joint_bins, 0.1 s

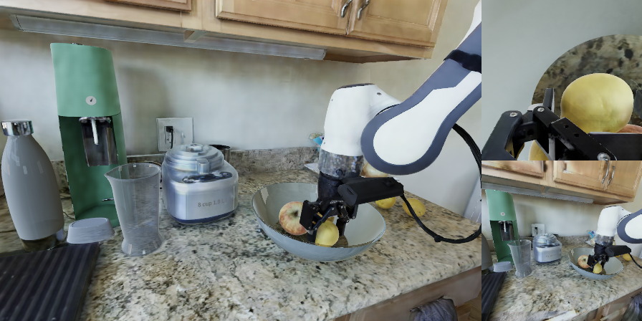R joints 21 17 9 -133 -6 152 34, 453 265 29, 0 0 -100, -1 100 0, 82. Camera 97 650 370, 87 -38 -32, -39 -92 5

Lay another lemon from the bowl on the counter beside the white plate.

128 128 128 128 128 128 128 123
